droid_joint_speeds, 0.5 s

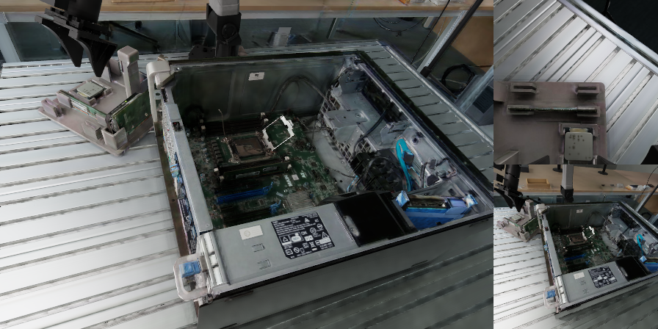R joints -48 91 59 -30 -20 -30, 257 -232 79, 55 -11 -83, -22 -98 -2, 55. Camera 746 186 497, -65 -6 -76, -25 96 15

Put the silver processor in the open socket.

[-0.02, 0.09, -0.16, 0.29, -0.01, 0.01, 0.25]
